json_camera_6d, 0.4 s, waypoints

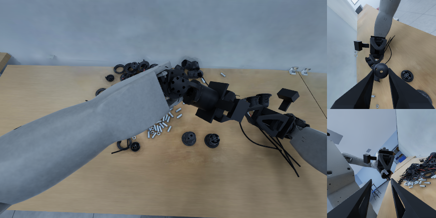R 258 19 425, -89 -23 -39, -29 -36 88, 46. L 197 7 418, 86 31 40, -39 91 11, 35. Base. Head 0 62. Camera 573, -1 -42 -91
{"right": {"position": [0.258, 0.019, 0.425], "rotation": [0.346, -0.902, -0.256, -0.293, -0.364, 0.884], "gripper": 0.046}, "left": {"position": [0.197, 0.007, 0.418], "rotation": [0.335, 0.253, -0.908, -0.388, 0.915, 0.112], "gripper": 0.035}, "base": [0.000, 0.000, 0.000], "head": [0.000, 1.089]}

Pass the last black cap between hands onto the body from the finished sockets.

{"right": {"position": [0.266, 0.050, 0.461], "rotation": [0.101, -0.806, -0.583, -0.181, -0.591, 0.786], "gripper": 0.045}, "left": {"position": [0.176, 0.036, 0.460], "rotation": [0.495, 0.396, -0.773, -0.668, 0.742, -0.048], "gripper": 0.022}, "base": [0.000, 0.000, 0.000], "head": [0.000, 1.090]}
